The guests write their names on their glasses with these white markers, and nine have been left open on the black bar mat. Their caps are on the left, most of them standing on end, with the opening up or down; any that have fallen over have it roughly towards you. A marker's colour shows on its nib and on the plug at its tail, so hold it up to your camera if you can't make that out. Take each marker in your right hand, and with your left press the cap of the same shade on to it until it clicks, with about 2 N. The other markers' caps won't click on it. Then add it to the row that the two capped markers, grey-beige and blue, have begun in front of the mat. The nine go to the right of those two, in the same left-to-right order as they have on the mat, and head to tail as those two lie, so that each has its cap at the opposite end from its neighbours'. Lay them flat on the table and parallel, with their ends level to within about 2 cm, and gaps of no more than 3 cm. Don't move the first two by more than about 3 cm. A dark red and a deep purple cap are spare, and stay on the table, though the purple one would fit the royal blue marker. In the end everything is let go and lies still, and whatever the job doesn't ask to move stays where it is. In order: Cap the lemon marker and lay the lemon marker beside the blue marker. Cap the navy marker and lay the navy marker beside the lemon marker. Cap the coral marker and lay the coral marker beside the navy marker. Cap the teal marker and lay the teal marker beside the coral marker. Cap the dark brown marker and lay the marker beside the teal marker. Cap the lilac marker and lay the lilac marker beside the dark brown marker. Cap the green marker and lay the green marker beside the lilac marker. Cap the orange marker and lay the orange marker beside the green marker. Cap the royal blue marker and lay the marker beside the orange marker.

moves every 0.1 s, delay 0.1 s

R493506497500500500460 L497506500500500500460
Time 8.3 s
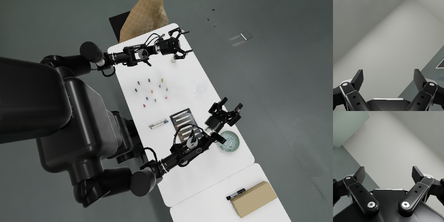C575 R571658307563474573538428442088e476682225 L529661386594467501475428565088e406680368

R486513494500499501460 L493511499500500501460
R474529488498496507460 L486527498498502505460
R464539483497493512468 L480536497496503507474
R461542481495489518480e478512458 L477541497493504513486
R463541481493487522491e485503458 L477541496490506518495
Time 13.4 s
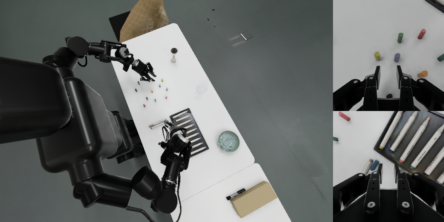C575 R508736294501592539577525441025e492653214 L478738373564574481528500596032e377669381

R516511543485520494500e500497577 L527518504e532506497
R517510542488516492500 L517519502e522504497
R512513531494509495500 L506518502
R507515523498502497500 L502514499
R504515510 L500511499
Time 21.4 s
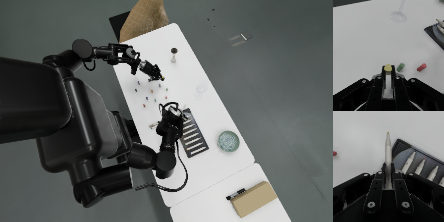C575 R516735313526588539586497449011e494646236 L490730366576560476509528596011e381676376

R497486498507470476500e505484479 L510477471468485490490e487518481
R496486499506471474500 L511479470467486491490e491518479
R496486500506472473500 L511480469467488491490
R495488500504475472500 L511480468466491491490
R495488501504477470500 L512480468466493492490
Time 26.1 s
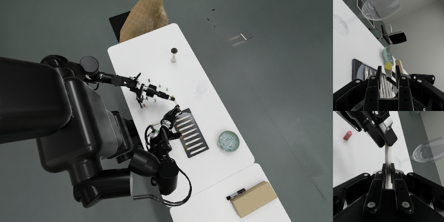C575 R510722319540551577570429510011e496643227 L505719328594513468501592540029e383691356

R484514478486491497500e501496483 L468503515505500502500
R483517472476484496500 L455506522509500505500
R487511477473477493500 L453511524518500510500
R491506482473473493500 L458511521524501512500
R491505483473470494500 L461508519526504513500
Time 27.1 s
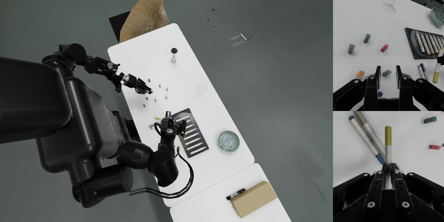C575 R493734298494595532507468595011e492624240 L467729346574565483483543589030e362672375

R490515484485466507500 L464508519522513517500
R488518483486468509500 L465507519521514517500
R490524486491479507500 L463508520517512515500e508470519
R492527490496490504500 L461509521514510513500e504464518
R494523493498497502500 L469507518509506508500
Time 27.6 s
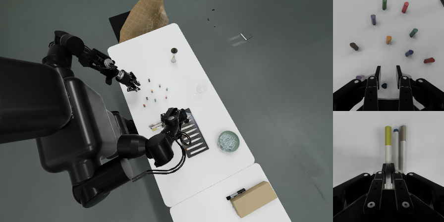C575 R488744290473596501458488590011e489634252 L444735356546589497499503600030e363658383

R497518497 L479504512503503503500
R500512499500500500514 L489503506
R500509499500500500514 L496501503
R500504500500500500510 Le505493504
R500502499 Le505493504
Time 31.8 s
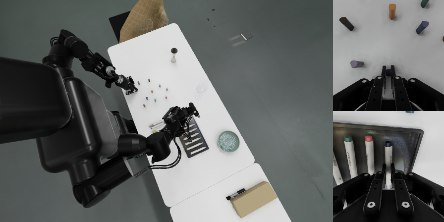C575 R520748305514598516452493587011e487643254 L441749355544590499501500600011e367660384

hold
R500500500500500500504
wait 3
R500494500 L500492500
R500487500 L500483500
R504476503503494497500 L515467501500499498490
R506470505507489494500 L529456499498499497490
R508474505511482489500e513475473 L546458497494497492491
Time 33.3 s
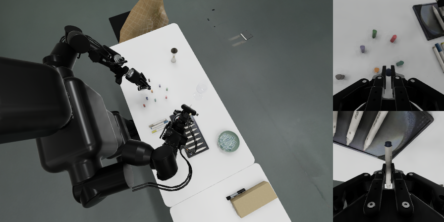C575 R525733311530579554412501547011e493633241 L472725349560577480492530595011e380659387

R507500507511480478500 L556480496483494490491
R507502506510481476500 L556481496483494490491e527511495
R508502507509483474500 L556481496483494491491e530510493
R507502509509484474500e498535496 L555482495483496492491
R506502510508487474500e496539495 L556483493484497493491
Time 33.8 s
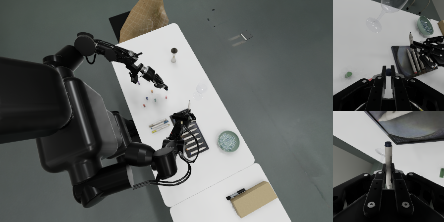C575 R530731316536553577408534520011e493641241 L498716345573559465491558581011e392665384

R509502507509490475500 L558483492486497494491
R505500510506493481500 L549490490492498496491
R503499512503496487500 L540496489497499498491
R498494514502497493500e498510496 L524503489
R495493510e502502490 L513507491
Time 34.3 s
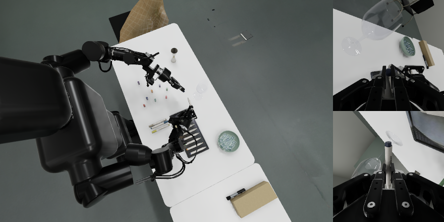C575 R532729323538529588424564511011e490655241 L522712339578547458494572569011e410670375

R500495503 L506506497
R501499500 L503502500
L501499502
hold
hold
L501500502
L501500502
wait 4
L501504498
L501506495
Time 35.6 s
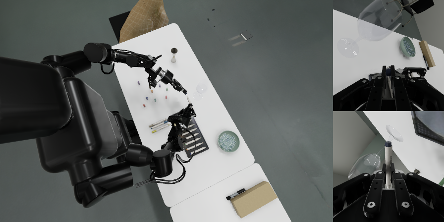C575 R532728324539529588424564513011e491656239 L524714338578547459494571570011e413670373

L502506492
L502505493
L501502494
L501498494
L501498495
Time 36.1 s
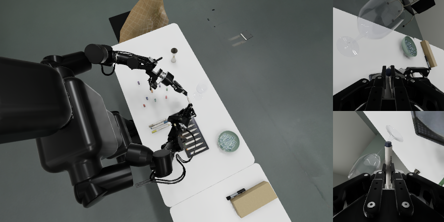C575 R532728324539529588424564513011e491656239 L524716336578547459493571570011e414671372

L501498495
L501500495
L502503495
L502503496
L501500498
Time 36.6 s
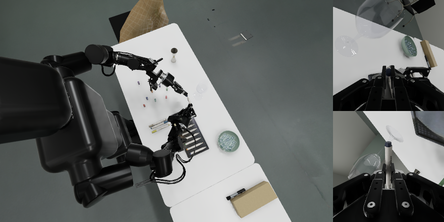C575 R532728324539529587424564513011e491656239 L525717335578547459493572570011e415672371

L500499498
L500499498
L500499498
L500499498
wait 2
L502503496
L505506494
L506509494
L506509493
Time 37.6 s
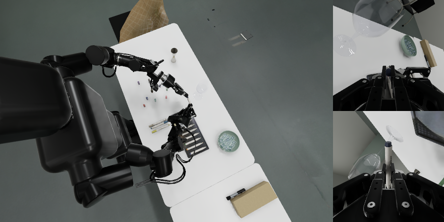C575 R532728324539529587424564513011e491656239 L527718333578547458494572569011e416672369

L504506495
L502503497
L500501500
L499500501
hold
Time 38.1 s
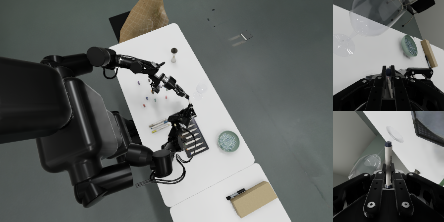C575 R532728323539529587424564513011e491656239 L528720332578547458494572569011e417673368

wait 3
L499500501500499500521
L499500501500499500521
L492497504500500500516
Re502504488 L485493509
R493501493500501501500e504503481 L471502513508501503500
R490504482500503502500 L459511513516502506500
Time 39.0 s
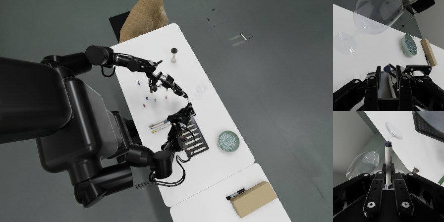C575 R531728323539529588424563513011e491655236 L521719335577550461493568573030e413672372

R476507476496504510500 L458516510524505510500
R468508471493507518500 L463518507529507512500
R469503473492511525500e509478466 L468515506529509513500
R473501477491514528500e506479467 L468516505528510515500
R475498478492517528500 L468516506526511515500e521477502
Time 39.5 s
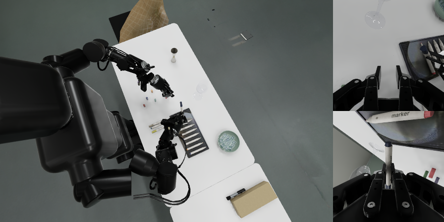C575 R518733310539551577410539520011e495649226 L503728340560578482491528595030e410666378

R475498479491519526500 L468517503523512514500e537447504
R474498482490520525500 L476513506515508509500
R475498483490521523500 L482509512510504504500e512472503
R475498484490522520500 L490505505503501501500e506484502
R475499483490523519500 L497501501
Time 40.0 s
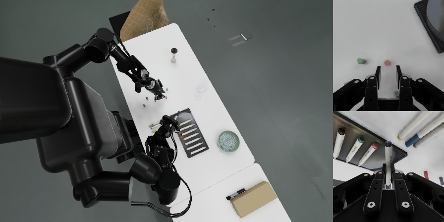C575 R503736295531584544418501558011e496639223 L489736342543590498502501600030e420651379

R474500484490525517500
R476501484489526516500e496462547
R478502485488522510500e493467547 Le509485498
R477506486490520507500 Le510482497
R479514491495510504500 L501498502
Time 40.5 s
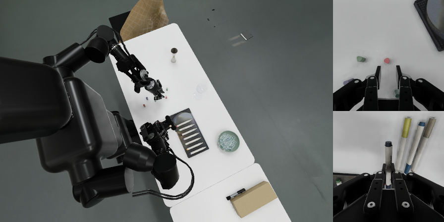C575 R488741281519598509456500590011e494632237 L489736343544590499502500600030e422647379

R485520496499502501500e496508517
R490519500e495506516
R496513506 Le511483495
R499508509503498501514 Le512481494
R497506507502498501514e496498510 L502498502
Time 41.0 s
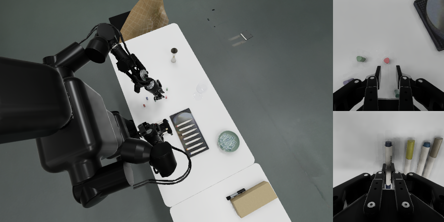C575 R485749278519598507459502591014e492633244 L489736342544590498502501600030e424644378

R497502507502499501510e496496510
R499498509502498500500
R499498509502498500500
R498499508502498501500
R498498508502498501500
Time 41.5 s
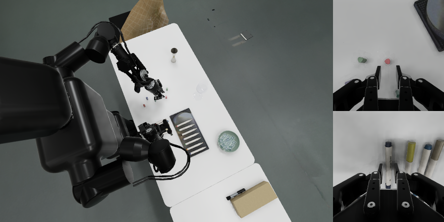C575 R485750278519598506459502591024e491633247 L489736342544590498502501600030e425642378

R498498507502498501500
R498499505
R499500503
R499500502
hold
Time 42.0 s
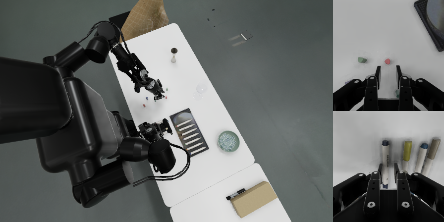C575 R485750280518598508458501591024e491632246 L489736342544590498502501600030e425641378

R500491501
R500483500
R511480504503512500500
R521483508506523500500e500485493
R523488509509532501500e502492491
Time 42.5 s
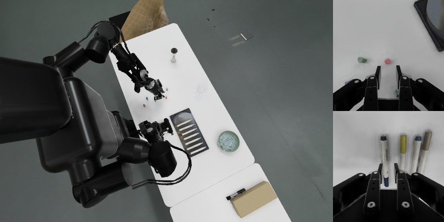C575 R487743281517598509474496596024e492630243 L489736342544590498502501600030e425641378

R520492508510537501500
R515496505511539502500
R512498503511539503500
R511499503511539505500e505513482
R512499503511539505500e504514482
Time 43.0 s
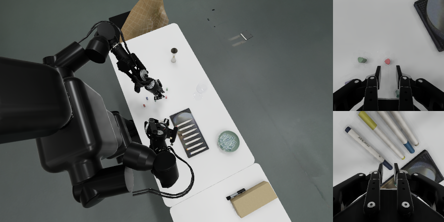C575 R495740285521597514537479591024e495632235 L489736342544590498502501600030e425641378

R514498503511539504500
R512499503511539505500
R514499503511538505500
R516497505512537504500
R514498504512538506500
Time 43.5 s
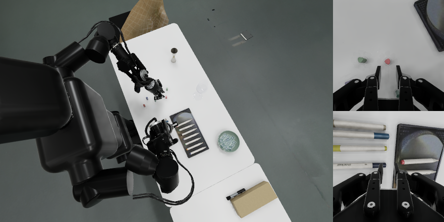C575 R502739288524595520591471530024e496637229 L489736342544590498502501600030e425641378

R512500503512538507500
R512501502512538507500
R510502502513538508500e500508492
R511501503513538509500e500502497
R516497504513537507500
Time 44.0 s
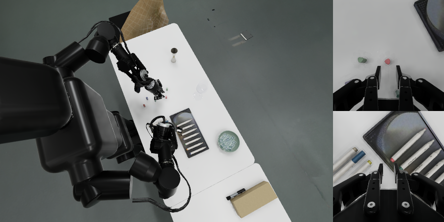C575 R508739290526594524589487457024e496644223 L489736342544590498502501600030e425641378

R517497506513535507500
R516500504512533509500
R517500505508522506500e501496505
R517498505504512502500e501494508
R510497505502505500500
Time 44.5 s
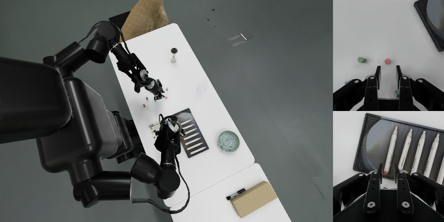C575 R516738292528592527559506420024e496645222 L489736342544590498502501600030e425641377

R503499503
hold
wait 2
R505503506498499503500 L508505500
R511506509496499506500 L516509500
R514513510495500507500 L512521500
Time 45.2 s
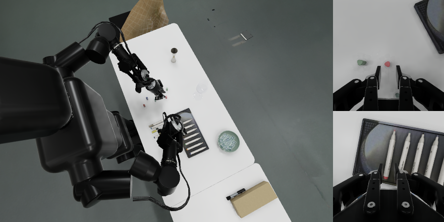C575 R518739294525593525559506419024e495645225 L492737342544590498502501600030e426642376

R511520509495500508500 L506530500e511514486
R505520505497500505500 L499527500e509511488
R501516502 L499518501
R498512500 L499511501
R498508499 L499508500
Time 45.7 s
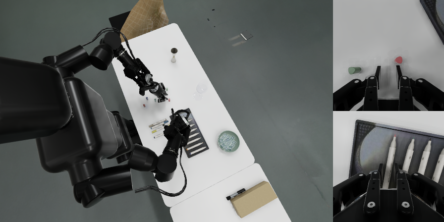C575 R522747297517596521558507419024e493650235 L494748342544590498502501600030e430647371

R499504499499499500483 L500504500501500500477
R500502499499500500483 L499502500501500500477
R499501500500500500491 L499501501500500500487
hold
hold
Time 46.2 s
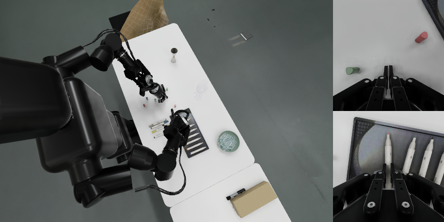C575 R522748297517596520558507419011e493651235 L494749342544590498502501600005e430648371

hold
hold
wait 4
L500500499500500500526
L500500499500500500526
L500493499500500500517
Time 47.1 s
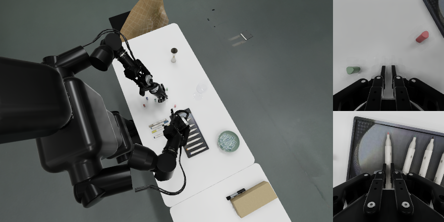C575 R522748297517596520558507419011e493651235 L494749342544590499502501600027e430647372

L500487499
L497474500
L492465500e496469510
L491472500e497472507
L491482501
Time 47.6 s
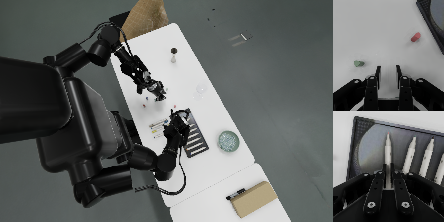C575 R522748297517596520558507419011e493651235 L491738342544590498502501600030e429641374

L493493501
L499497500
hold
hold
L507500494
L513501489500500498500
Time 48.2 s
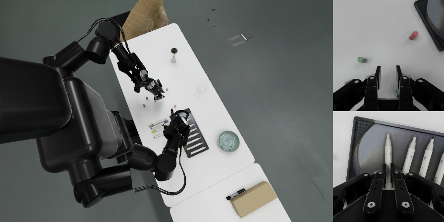C575 R522748297517596520558507419011e493651235 L490736342544590499502500600030e429639374

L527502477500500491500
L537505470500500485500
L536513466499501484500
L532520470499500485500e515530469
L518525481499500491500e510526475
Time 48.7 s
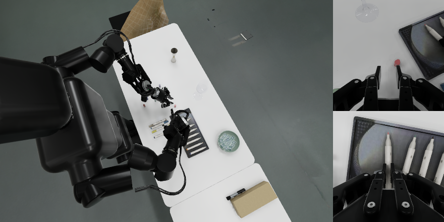C575 R522748297517596520558507419011e493651235 L507740329564577499501500600030e435648366

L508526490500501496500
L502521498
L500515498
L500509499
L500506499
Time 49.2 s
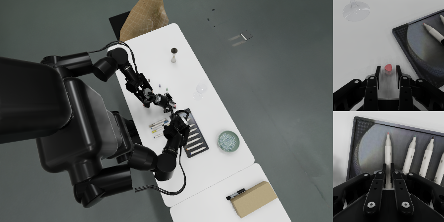C575 R522748297517596520558507419011e493651235 L509749326567575498502500600030e436656359

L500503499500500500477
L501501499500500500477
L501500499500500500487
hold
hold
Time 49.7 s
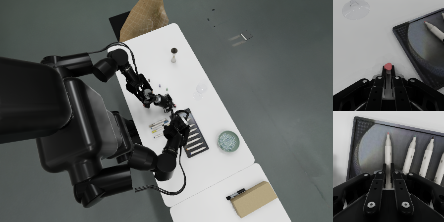C575 R522748297517596520558507419011e494649234 L509750326567575499502500600010e436656360

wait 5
R500490500 L500491500
R500481500 L500482500
R499470499503489495500 L497468498493496496500
R496464496506478490500 L493458495487492492500
R493470492508471486500 L488462493479489489500
R492478491509468482500 L486470491472487486500
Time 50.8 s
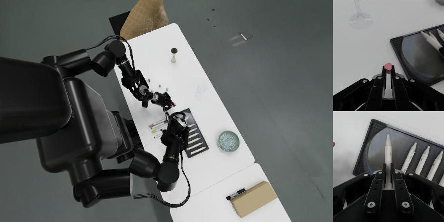C575 R520735296522592533580503439011e495642224 L507734324575566493493519598010e431653367

R488485489508468480500 L482477492469488488500
R486486488508469479500 L480479491468489489500
R485488488507471477500 L480480491468490489500
R485490487506472475500 L478482490467492491500
R483491488505474474500 L478482490467494492500
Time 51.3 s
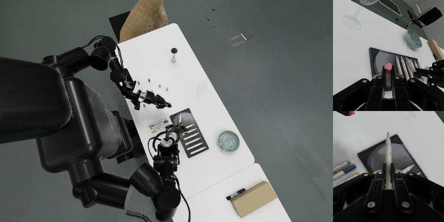C575 R513728292530575558595472487011e495637209 L499723318589540478488567573010e416662377

R484492487505476473500 L479481489467495492500
R482491491504482478500 L483486485476497495500
R481491492502488483500 L487490482484498498500e478521492
R484491502501494491500e496509488 L497494481492500499500e490517489
R489494507e496511489 L503501484
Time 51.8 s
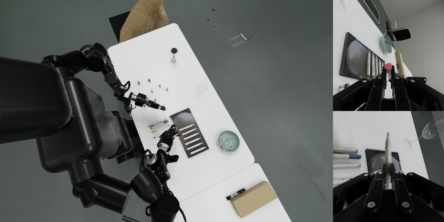C575 R504723288533558574576437515011e493637203 L492715310593519469493593537010e400674376

R496496505 L504503493
R499499501 L501501499
R502499500
R502499501
R502499500
R501499500
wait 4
L502502496
L503505493
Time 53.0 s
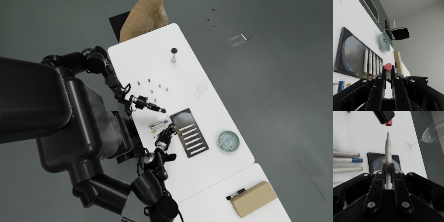C575 R502722290534558575576436515011e492640200 L493715307593519469493593536010e401677373

L503505492
L503504494
L502501495
L501499496
L500498496e497503498
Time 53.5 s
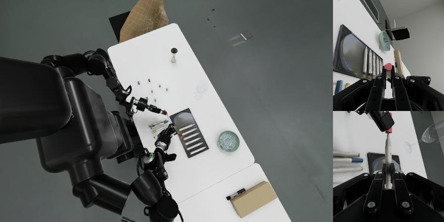C575 R502722290534558575576436515011e492640200 L494716305593519470493593536010e402679371

L500499496e496504497
L501502496
L502503495
L501502497
hold
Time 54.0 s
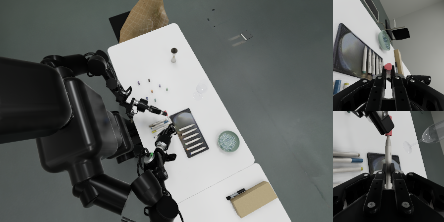C575 R502722290534557575576436515011e492640200 L494717303593519469493593536010e402680370

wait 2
L503502495
L505504492
L506504490
L506505489
L504503492
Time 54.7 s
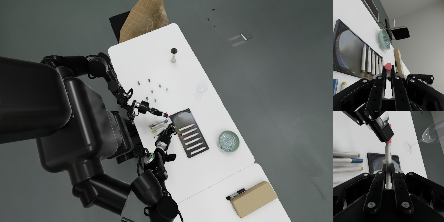C575 R502722290534558574575436515011e492640200 L497718300593519469493593536010e403681368

L502501496
L500500499
L499500500e495502500
Le495502500
hold
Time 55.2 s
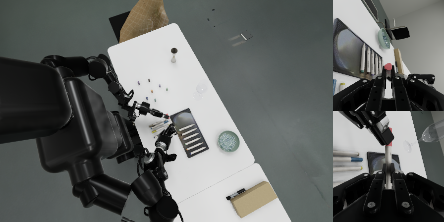C575 R502722290534558574575436515011e492640200 L497718299593519469493593536010e403682366

hold
hold
L499500500499500500521
L499500500499500500521
L492499504500500500515
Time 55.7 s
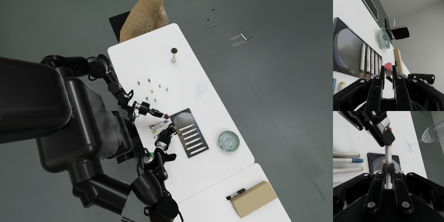C575 R502722290533557575576436515011e492640200 L497719299593519469493593536027e402682368

R502500499e496507491 L486497507
R499506495499499499500e494510488 L477504518507500504500
R496514487497499499500 L472511528514501507500
R493517486485490496500 L477511529523504510500
R494516486475481492500 L483511526529505513500e512469522
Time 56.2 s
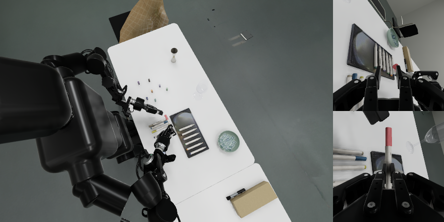C575 R499728286529565571573437527011e492639200 L485723309590535473484583554030e401674375

R499507493474475491500 L488507523530508513500e517469516
R499506495473472492500 L487508522529510515500
R502505496474470493500e506473532 L489507523528512515500
R501505497475468495500e504478536 L490507523527513515500
R501507496478467498500 L491508524526516516500
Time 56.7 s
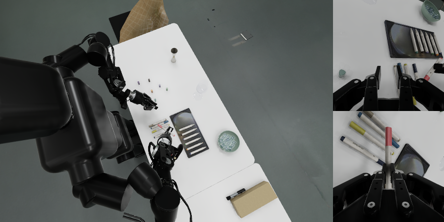C575 R495733281506591541537459584011e494628214 L477730321569571485478540589030e414654380

R500508496479466500500 L494506526527519516500e544434479
R501509496480466502500 L494507528523517515500e527451481
R500510497481465505500 L493508528519516514500
R501513496483467507500 L493508524511509509500
R500515497485468509500e489523552 L495507517504504503500
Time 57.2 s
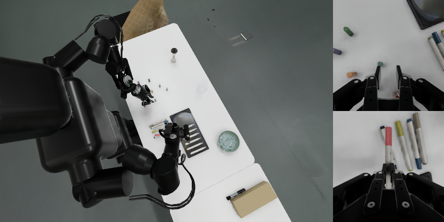C575 R494738277483598503478493597011e494627235 L471735334545590498500501600030e429631374

R498520497490479507500e489524540 L496505510e504491495
R499523499495489503500 L499502504e507490491
R499521498498495501500 L502499500
R499517499
R499511500500500500514
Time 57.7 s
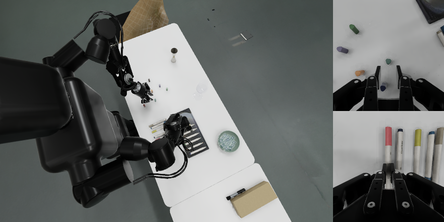C575 R493747276477597489457500590011e490636248 L470736337544590499502500600030e430628372

R500508500500501500514e497505506 Le505495494
R500505500500501500510e497502505 Le505495494
R501502499
hold
hold
